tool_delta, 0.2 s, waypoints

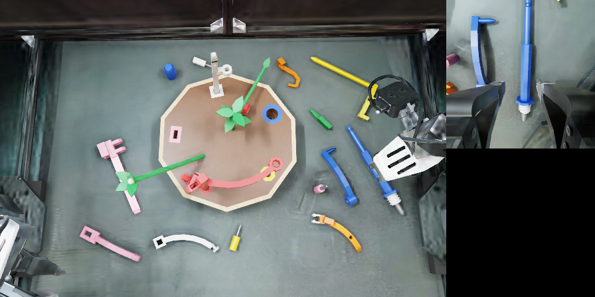R 298 641 113, -7 100 1, 89 6 45, 35. L -243 506 -80, 46 87 -19, 36 1 93, 24. Camera 718, -1 98 22, 100 1 0

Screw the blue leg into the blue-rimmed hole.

R498504509496494499501 L500500500500500500501
